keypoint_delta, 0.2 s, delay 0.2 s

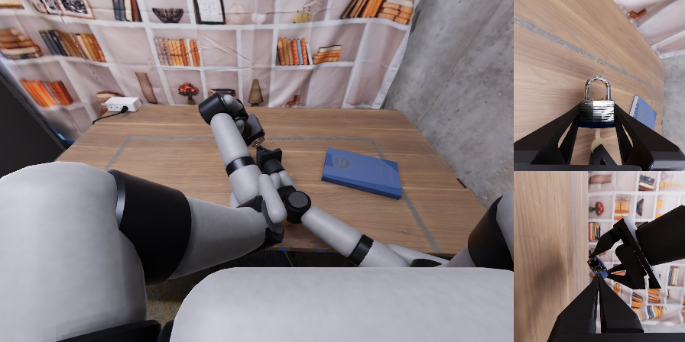R 10 434 514, -36 5 93, 0 -100 5, 1. L -4 433 573, 41 73 55, 82 -56 14, 50. Base. Camera 541, 0 72 69, 100 0 0

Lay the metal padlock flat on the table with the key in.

R499500503501495501501504500 L500499500467524494534478505
